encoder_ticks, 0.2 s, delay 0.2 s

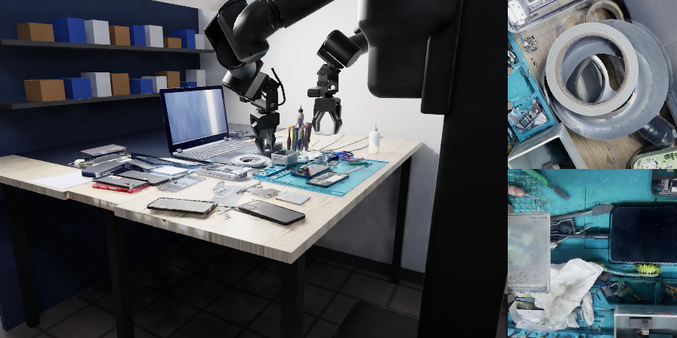R joints -62 -65 99 -138 -16 73 38, 269 -247 121, -1 0 -100, 100 -1 -1, 63. L joints -59 27 -88 -88 121 45 51, 380 3 94, 10 -22 -97, -46 -88 15, 22. Camera -266 1089 352, 52 -82 -26, -84 -54 0
1337,1306,3179,474,1871,2879,2480,63,1374,2352,1051,1042,3423,2565,2627,22

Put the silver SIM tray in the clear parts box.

1337,1306,3179,474,1871,2879,2480,59,1448,2267,1103,1088,3488,2448,2746,11
